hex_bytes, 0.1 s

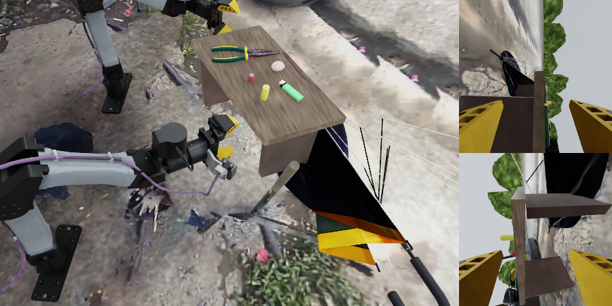R -19 646 448, 84 21 50, -17 98 -14, 93. L -10 611 876, 85 15 -50, 11 -99 -11, 93. Camera 843, -4 85 53, 100 4 0

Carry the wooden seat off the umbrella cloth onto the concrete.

7F880282483B8018290008047F98207E47FC7CF000
